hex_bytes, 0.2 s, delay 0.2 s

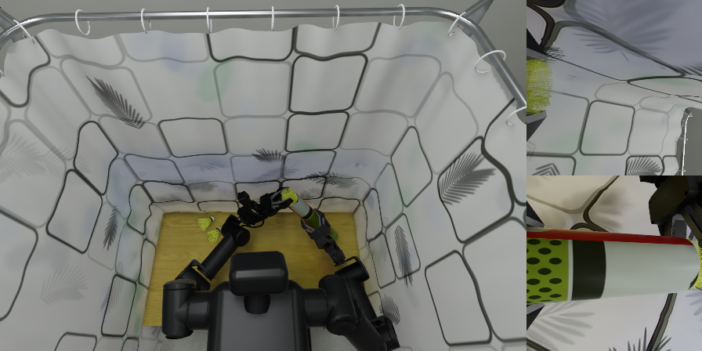R 194 1221 544, -49 -5 87, 77 -49 41, 66. L 92 1060 558, 81 -56 18, 9 -19 -98, 47. Camera 1436, -1 85 52, 100 1 0

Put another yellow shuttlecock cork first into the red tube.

81280380380080A7FFC608027FF7FB8127F37F740A
